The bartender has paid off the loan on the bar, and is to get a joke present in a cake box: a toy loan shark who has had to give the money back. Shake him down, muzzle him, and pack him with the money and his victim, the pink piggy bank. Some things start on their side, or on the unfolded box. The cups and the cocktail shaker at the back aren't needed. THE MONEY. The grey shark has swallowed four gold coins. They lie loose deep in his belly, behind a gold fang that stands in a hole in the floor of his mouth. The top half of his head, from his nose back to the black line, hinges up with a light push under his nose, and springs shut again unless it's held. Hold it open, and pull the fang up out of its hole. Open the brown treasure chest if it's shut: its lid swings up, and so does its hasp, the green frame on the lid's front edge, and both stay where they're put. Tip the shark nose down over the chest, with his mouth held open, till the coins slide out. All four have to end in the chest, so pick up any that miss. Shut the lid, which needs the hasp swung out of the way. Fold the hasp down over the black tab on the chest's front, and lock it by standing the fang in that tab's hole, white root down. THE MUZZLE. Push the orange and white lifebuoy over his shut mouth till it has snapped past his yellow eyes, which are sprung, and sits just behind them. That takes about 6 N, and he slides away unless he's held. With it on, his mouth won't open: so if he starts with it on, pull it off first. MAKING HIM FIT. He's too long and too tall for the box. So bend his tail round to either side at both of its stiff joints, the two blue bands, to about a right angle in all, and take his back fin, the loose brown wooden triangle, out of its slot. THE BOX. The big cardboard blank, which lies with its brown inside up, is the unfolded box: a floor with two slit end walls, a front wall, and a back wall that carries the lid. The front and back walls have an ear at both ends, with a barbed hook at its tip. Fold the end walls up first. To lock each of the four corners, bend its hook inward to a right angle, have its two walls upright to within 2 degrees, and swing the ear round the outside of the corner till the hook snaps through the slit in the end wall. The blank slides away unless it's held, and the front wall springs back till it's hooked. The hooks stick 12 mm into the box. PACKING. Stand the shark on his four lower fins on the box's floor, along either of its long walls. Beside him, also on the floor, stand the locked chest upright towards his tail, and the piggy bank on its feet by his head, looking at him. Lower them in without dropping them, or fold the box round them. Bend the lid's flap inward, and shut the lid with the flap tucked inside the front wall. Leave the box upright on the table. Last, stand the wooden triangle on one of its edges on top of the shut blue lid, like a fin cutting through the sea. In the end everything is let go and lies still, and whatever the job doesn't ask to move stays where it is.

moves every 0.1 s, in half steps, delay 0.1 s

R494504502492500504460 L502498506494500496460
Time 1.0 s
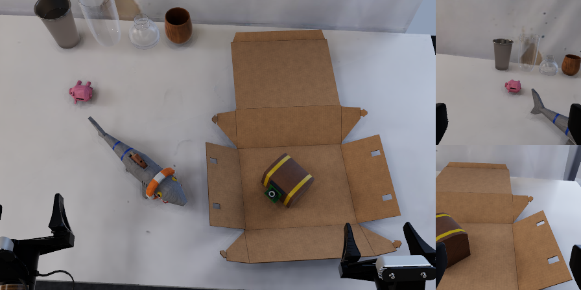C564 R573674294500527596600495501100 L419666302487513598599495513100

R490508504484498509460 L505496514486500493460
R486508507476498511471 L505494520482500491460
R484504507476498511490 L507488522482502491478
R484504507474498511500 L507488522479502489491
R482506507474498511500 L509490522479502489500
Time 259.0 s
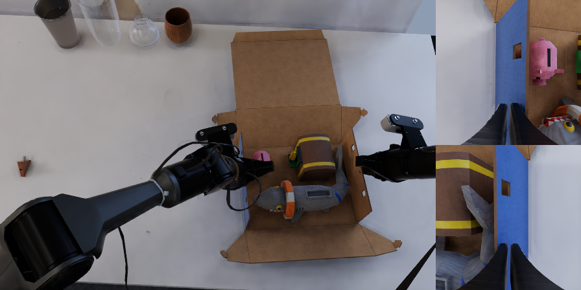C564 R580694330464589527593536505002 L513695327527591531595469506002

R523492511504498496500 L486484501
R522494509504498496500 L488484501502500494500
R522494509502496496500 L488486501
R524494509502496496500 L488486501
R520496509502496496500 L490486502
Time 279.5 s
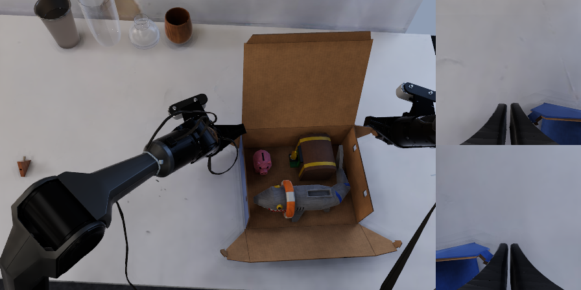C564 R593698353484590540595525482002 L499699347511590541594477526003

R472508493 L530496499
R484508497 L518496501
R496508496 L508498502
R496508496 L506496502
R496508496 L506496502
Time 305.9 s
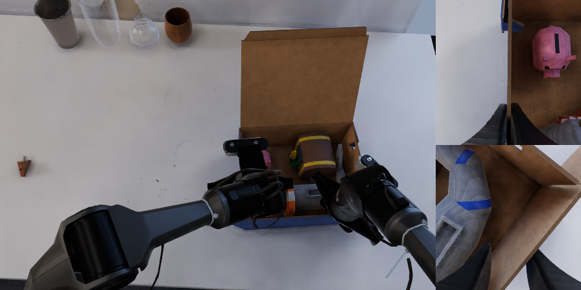C564 R564698306510599509563500423028 L516698323496591541600501507002

R504498504 L500528494
R504498502 L500528494
R504498502 L500528494
R502498500 L500528494
R502498500 L500528494
L500528494
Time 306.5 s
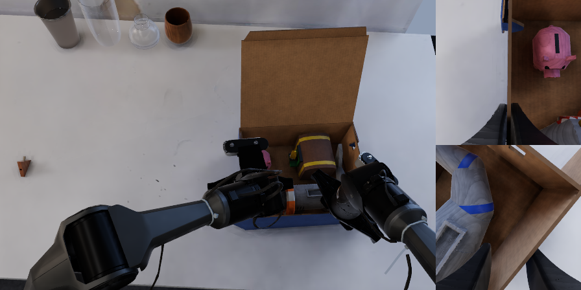C564 R564698306510599508563500423028 L516698323496591541600501507002

L500528494
L500528494
L500528494
L500528494
L500528494
L500528494
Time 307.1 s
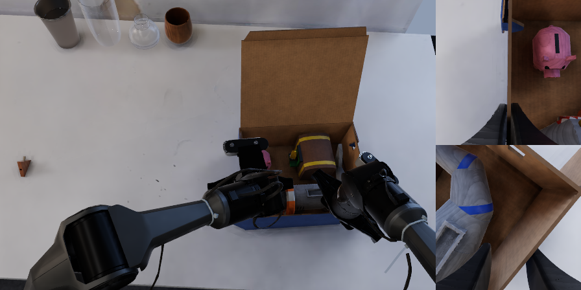C564 R564698306510599508563500423028 L516698323496591541600501507002

R516498505500488500518 L500528494
R532500509500476500518 L500528494
R542500508500466500532 L500528494
R542502506500462500525 L500528494
R540502506500458500512 L500528494
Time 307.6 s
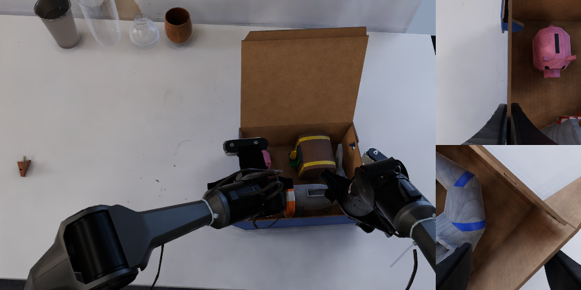C564 R570697308510599507572498431063 L516698323496591541600501507002

R538504504500456502500 L500528494
R524504501502468502500 L500528494
R518504505502474502500 L500528494
R516504507502480502500 L500528494
R516504509502482500500 L500528494
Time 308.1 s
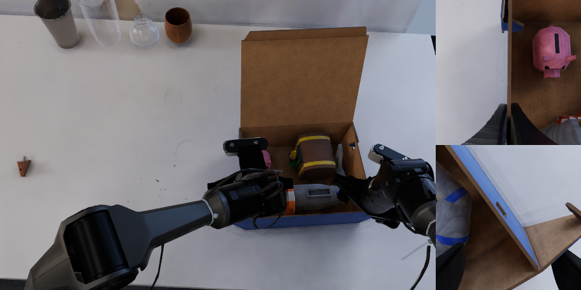C564 R577697309507599509587498450070 L516698323496591541600501507002

R510504510502486500500 L500528494
R507504514504478502490 L500528494
R505504518504466502490 L500528494
R503502518504458502479 L500528494
R499500518504454502483 L500528494
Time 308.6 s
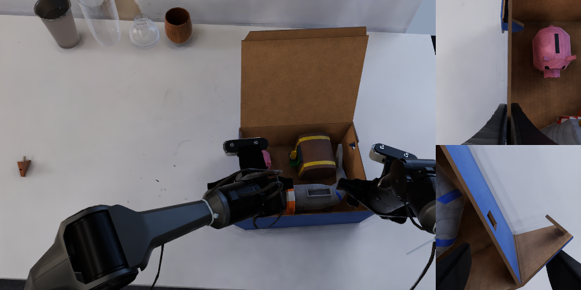C564 R580698310505600508594498466056 L516698323496591541600501507002

R497500514506454502472 L500528494
R495500512506452502479 L500528494
R497500512504452502467 L500528494
R498500510504454502475 L500528494
R498500508504470502490 L498526494
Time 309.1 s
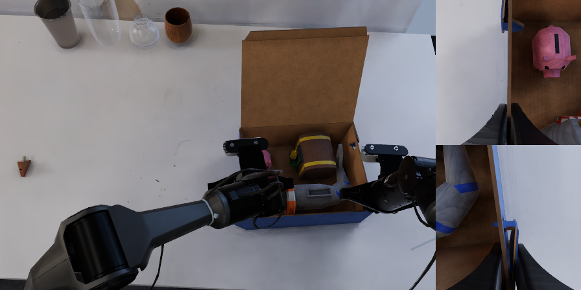C564 R580698311501599510600499500008 L516698323497591541600500508002

R500500508504490502494 L498528492
R500500508504498502495 L498526494
R500500508504500500495 L498526494
R500500508 L498526494
R500500508 L498526492
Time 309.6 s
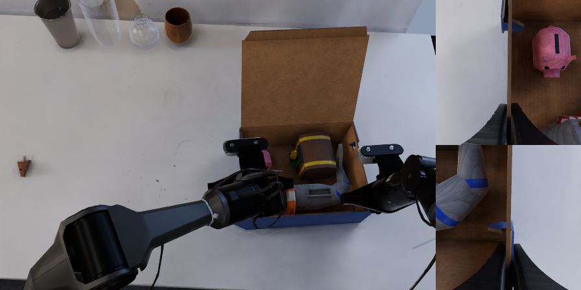C564 R580698312499599510600500508005 L516698323497591541600500507002

R500500508 L498526494
R500500508 L498526494
R500500506 L498526492
R500500508 L498526492
R500502508 L498526494
R500500508 L498526494
R500500506 L498526492
R500500506 L498526494
R500500508 L498526494
R500500508 L498526492
R500500508 L498526494
R500500506 L498526494
R500500506 L498526492
R500500506 L498526492
R500500506 L498526494
R500500506 L498526494
R500502506 L498526494
R500500506 L498526492
R500500506 L498526492
R500502506 L500516492496502502535
R500500506 L502504492496502502535
R500500506 L502502492498502502524
R500500506 L504494494498500500505
R500500506 L506470494510498498500
R500500506 L506446492522498499500
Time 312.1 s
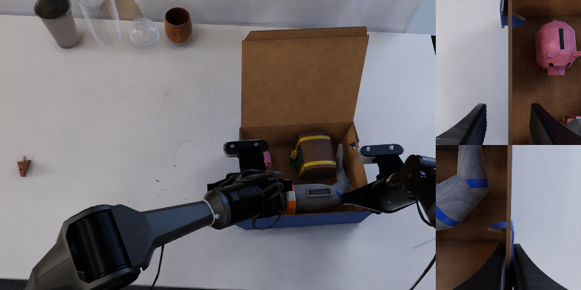C564 R580698312499599510600500508005 L516699323495591541600502506035

R500500506 L504426492532498499500
R500500506 L502414492538496498500
R500502506 L501438482516486489540
R500502506 L503464468495476482540
R500500506 L506482460479470475540
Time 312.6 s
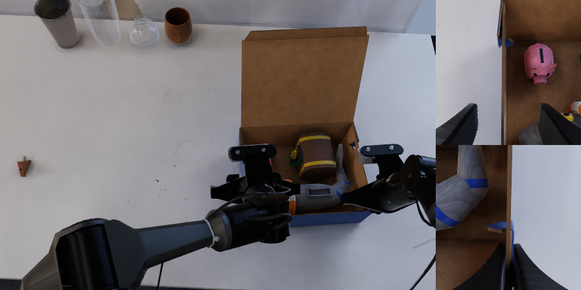C564 R580698312499599510600500508005 L517689321495584555600499510069

R500500506 L512486451473468469525
R500500506 L516484449471468467512
R500500506 L516484451471468467500
R500502506 L514484455473470469500
R500500506 L512484461475474473500
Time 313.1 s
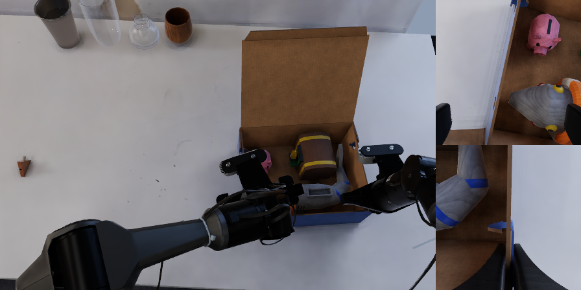C564 R580698312499599510600500508005 L520689312501592539595487529093

R500500506 L511484468479476477500
R500500506 L509484478487484483500
R500502506 L507486482489486484500
R500500506 L507486482489488484500
R500500506 L509488480487486485500
